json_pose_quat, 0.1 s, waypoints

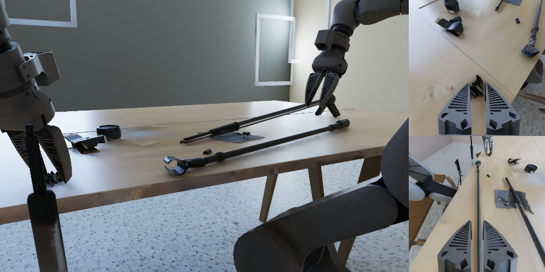R 395 -282 109, 2 58 -82, 100 -3 0, 34. L 545 466 19, 17 -40 -90, -91 -41 1, 44. Camera -95 773 206, 65 -74 -18, -75 -66 0
{"right": {"position": [0.395, -0.282, 0.109], "rotation": [0.211, -0.685, -0.663, -0.216], "gripper": 0.034}, "left": {"position": [0.545, 0.466, 0.019], "rotation": [0.123, 0.820, -0.528, 0.184], "gripper": 0.044}}

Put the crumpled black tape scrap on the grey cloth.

{"right": {"rotation": [0.208, -0.685, -0.663, -0.217], "gripper": 0.036}, "left": {"position": [0.545, 0.466, 0.018], "rotation": [0.122, 0.821, -0.526, 0.183], "gripper": 0.038}}
